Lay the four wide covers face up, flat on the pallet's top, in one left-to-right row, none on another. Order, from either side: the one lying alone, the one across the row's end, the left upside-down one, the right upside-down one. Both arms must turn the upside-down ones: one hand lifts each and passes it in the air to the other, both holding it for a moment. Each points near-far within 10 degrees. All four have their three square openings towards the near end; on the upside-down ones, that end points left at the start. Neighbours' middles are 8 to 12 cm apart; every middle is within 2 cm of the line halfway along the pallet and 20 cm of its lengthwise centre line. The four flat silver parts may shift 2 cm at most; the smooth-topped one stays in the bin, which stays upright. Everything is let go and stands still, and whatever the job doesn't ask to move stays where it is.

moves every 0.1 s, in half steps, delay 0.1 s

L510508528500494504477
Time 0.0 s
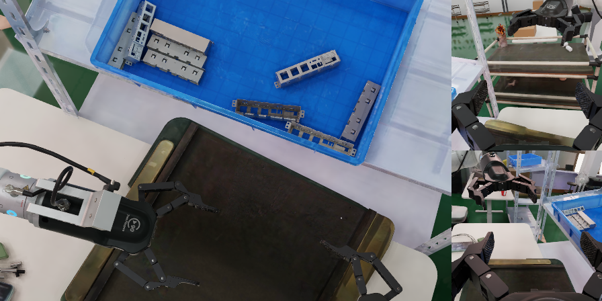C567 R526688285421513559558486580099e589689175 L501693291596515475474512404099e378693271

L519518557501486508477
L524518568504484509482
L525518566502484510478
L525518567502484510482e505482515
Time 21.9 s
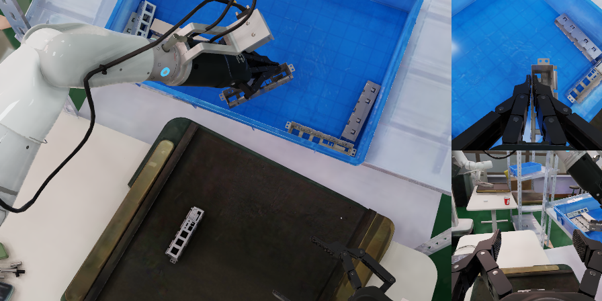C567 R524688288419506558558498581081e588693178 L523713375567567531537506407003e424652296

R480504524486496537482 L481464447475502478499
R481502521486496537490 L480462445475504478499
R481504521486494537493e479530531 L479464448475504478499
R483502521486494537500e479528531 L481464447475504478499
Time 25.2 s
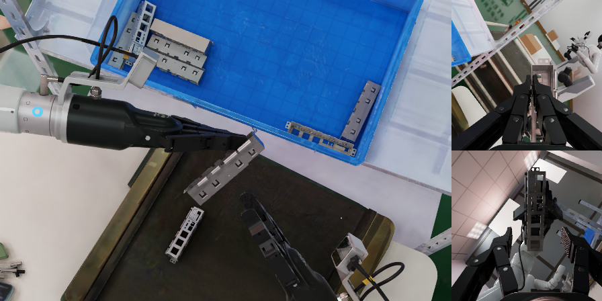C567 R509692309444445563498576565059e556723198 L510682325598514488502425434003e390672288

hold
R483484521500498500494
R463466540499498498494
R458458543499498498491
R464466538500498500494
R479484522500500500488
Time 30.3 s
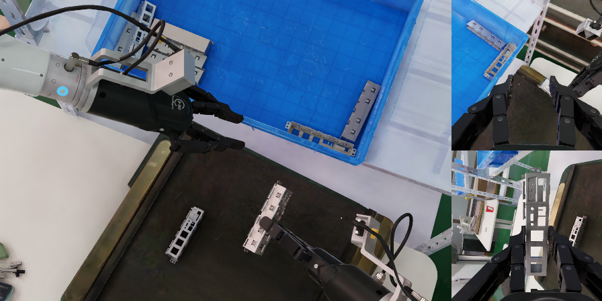C567 R522740312435542564553585498027e591681191 L509701339584554494501488401044e407652294

R509550500483498481500 L517524508515506509500
R511564500478498479500 L516530512520510511500e526490504
R510550502484496483500 L514526511515508509500
R511550500484498483500 L522518510515508509500
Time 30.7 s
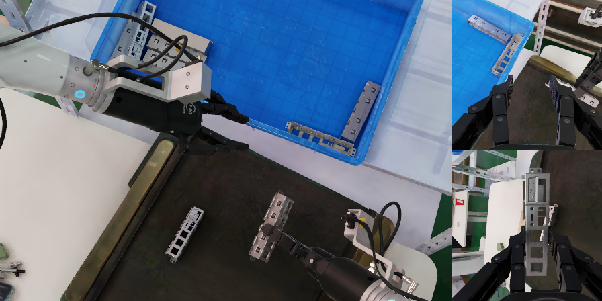C567 R524751312441558556563576487027e591673200 L511707341580560497496500400044e410651295

R512566493478500479500 L527522516519508509500
R507552497485498480500 L525520511515508509500
R505550498485498480500 L524520509515508509500
R509566490481502476500 L525524513518508512500
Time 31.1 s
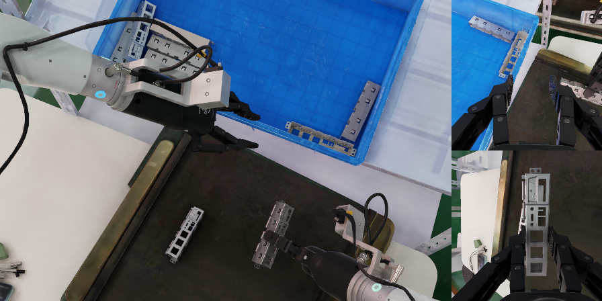C567 R527762310449572548572566477027e588667210 L515711344576565500490511401044e416650296

R501552493485500480500 L525518511517508508500
R498550490487498480500 L522518510515508509500
R504562485483504477500 L521524513518510512500
R497554484488500477500 L521518508516508511500
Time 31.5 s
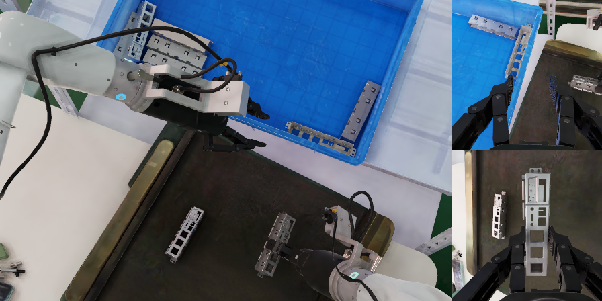C567 R528774308462584539579552466027e582660221 L519716347571570503483522404044e420649296

R493552484488500477500e445464564 L520516506515508509500
R496560482486502473500 L518520507518510512500
R492550482488498479500 L516520506516510511500
R492552482489498481500 L517516503515510509500
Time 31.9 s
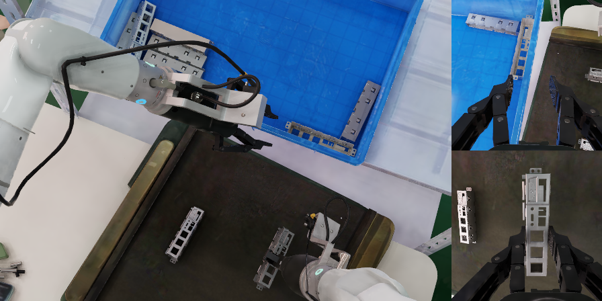C567 R528785304477592531584535459027e570655234 L522719349566575507475531408044e424648296

R501562482488504477500 L513520505516510511500
R494560481488500477500 L512518503516510511500
R494562487492498486500 L514520502518510512500
R501570493497500493500 L513522505522512514500
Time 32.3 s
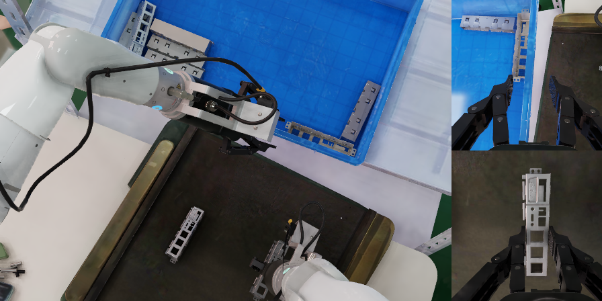C567 R527796300490597523587520455027e559659243 L525723350561578512467539414044e427647295

R505556496 L515526504524516515500
R499534498 L518526505524516515500
R502512505500500500516 L513516499513510510500
R501504502500500500516 L505504498
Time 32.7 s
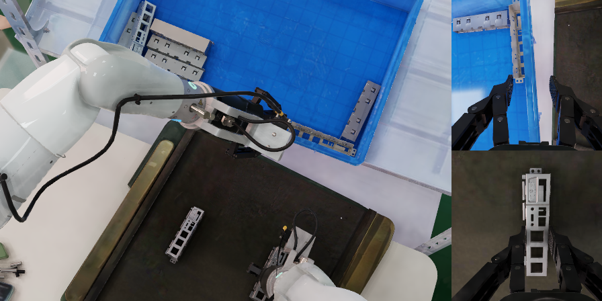C567 R527805300492597522588517455028e559672242 L527728351555582518455547424044e429647295

R500500500500500500513
hold
hold
hold
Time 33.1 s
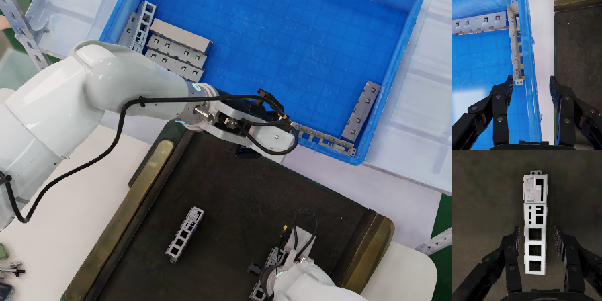C567 R527806300492597522588517455042e559672242 L528728351554582519454547425044e430646295

hold
R501470502
R504440505
R506438513e518480492
R510442507e523486488
R512440497
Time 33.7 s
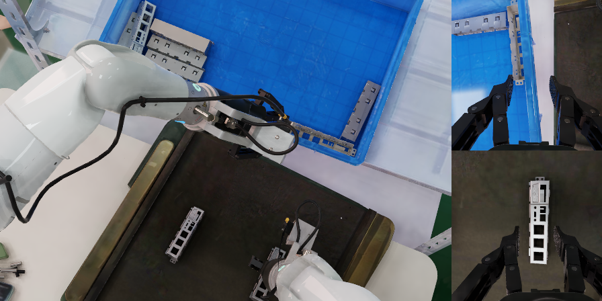C567 R527796301492597522588517456042e561668241 L528728351554582518454547425044e430646295

R514436502
R508460503
R506470499
R507468497e511494491
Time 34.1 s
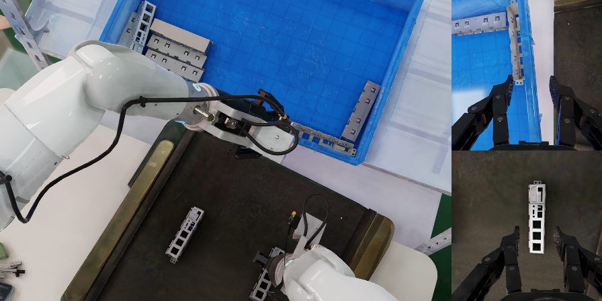C567 R529786300492597522588517455042e564663239 L528728351554582518454547425044e430646295

R508464503e511496491
R507472501
R506480499
R503480503
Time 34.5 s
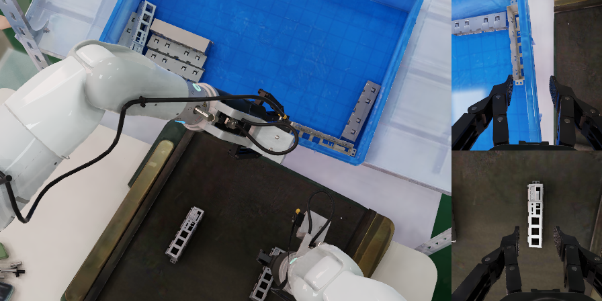C567 R530780300492597522588517455042e566661238 L528728351554582518454547425044e430646295

R503484501
R503484501
R504484500
R503486501e507504495
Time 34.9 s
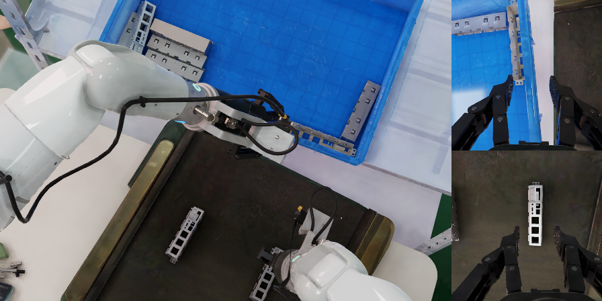C567 R531777300492597522588517455042e566659238 L528728351554582518454547425044e430646295

R502492499e505508496
R502498499
hold
hold
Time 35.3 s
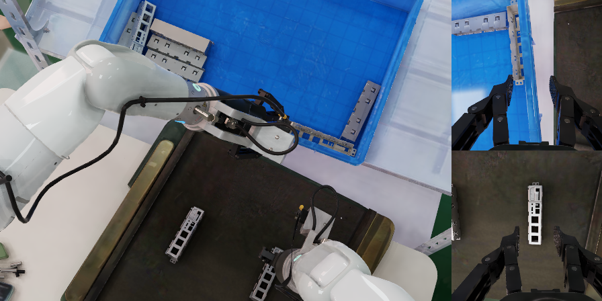C567 R531776300492597522588517455042e567660237 L528728351554582518454547425044e431647295

hold
R503484512507498510505 L513526505499498498500
R505470522513494518505 L526552510497496497500
R512474517512496517500 L524552505
R507472516513494518506 L525546502
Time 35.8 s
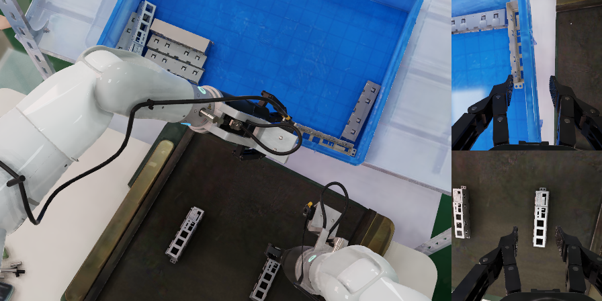C567 R532772303485595527588526459046e573661232 L530734353554582519456547424044e433650295

R501464522515492524505 L533542505497498499500
R509454525518496527507 L519540509
R509454520518496527505 L506530508
R506452515519496524506 L480516513
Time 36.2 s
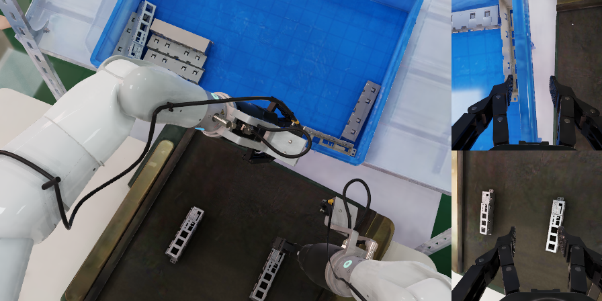C567 R532765307468588536585543470052e582665221 L533741355554582518456546423044e440654294

R504450514521496523500 L462508517
R499448507524496524500 L452500519
R499450503522498525500 L447500523e464504507
R499450498523498523500 L449500523
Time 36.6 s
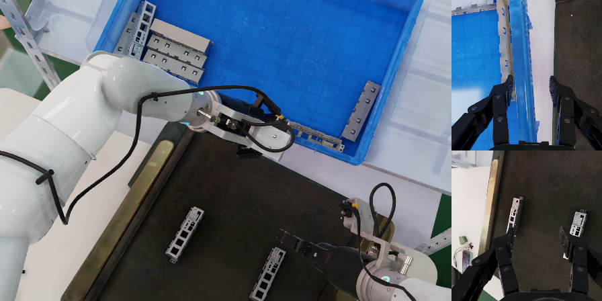C567 R532755310452575547578560483056e588671208 L527742358554582518456546423044e438656295

R496446500525498522500 L447502523
R496448495524500520500 L495502504
R495450493522500521500 L543500483
R496466495515500513500 L553500477e510502498
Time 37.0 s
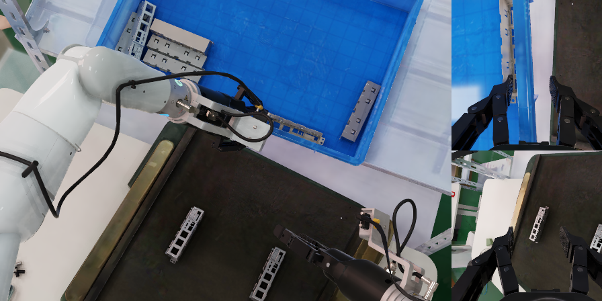C567 R531744309442558557569573497057e591678195 L522742360554582518458545422044e435656295

R496466495513502514500 L553502477
R490452493521500517500 L556504479
R494464492515500513500 L553502477
R494462492515502515500 L541506493501492497520
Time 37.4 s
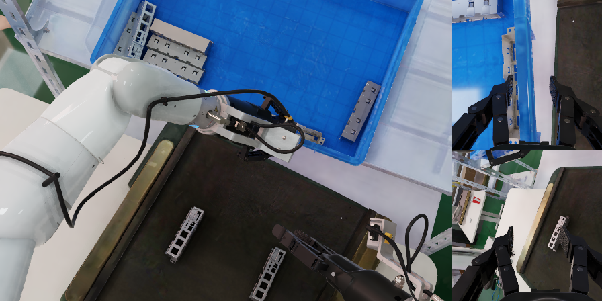C567 R529737308436544563561579507057e590684187 L533742355555582518457546422044e440656294

R489442490523500518500 L532510512501478497520
R487440482525502522500 L529512520501474497535
R486434482525502522500 L525512526501472497525
R482434479524502520500 L496476506502484499516
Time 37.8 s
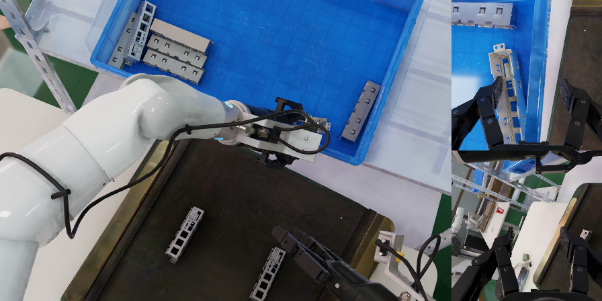C567 R527725306432525569552583520057e588691180 L539744358553581526472545415074e440655294

R480428478525502522500 L470442482
R480432480525502522500 L458412490498492495488
R479436483525502522500 L462406497491482489488
R479438487527500521500 L478410499487478486475
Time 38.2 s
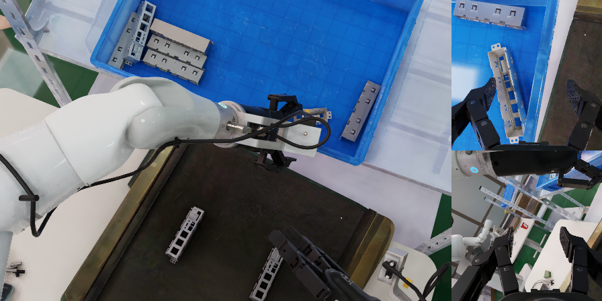C567 R523712303431503573541584536057e584699173 L535734354552581528480543412079e433649295

R483442490527500521500 L488416503486474482482
R484446494527500521500 L498436510485474480476
R485450496527498521500 L498456516486474482485
R487456499523496518500 L501482526486476484481
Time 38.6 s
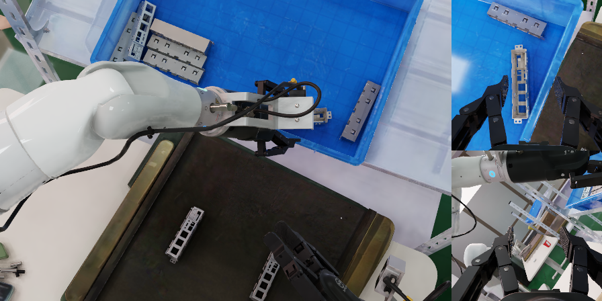C567 R520701301432480571530580552057e576710174 L532721355556578529501534406051e427642295

R487462501520496515500 L503496527487480486487
R492468501518498512500 L502506525488482488492
R495482502510500509500 L502504514494490492500
R496484502510498507500 L502502510495492493490
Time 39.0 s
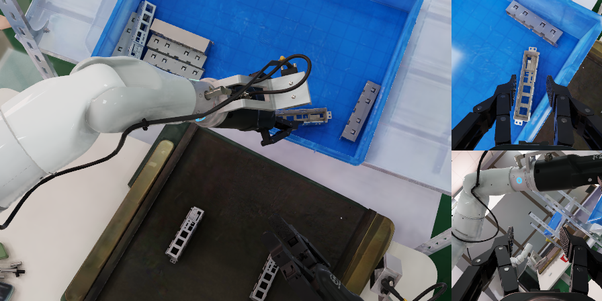C567 R518694301434465566522575562057e570716182 L533720359559575530516525405036e426644295

R498484501510498507500 L501502513493492494490
R495482502510498507500 L503502516493490494492
R494482501511498506500 L506504513492490492500
R495480502512500508500 L505506511494490492500e497520503
